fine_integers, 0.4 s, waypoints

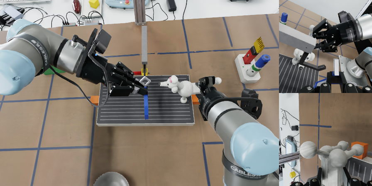R 448 -189 268, 70 4 -71, -71 -5 -70, 36. L 415 -3 367, -26 -86 -45, -88 2 47, 18. Camera 203 -18 813, 41 4 -91, -2 -100 -6
44799,-18884,26784,-18123,16998,-7030,3619,41461,-303,36686,16359,-12606,4563,1777

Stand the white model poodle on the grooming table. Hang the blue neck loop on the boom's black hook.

44799,-18884,26784,-18125,16984,-7071,3,42666,-130,36086,16292,-12598,4553,1
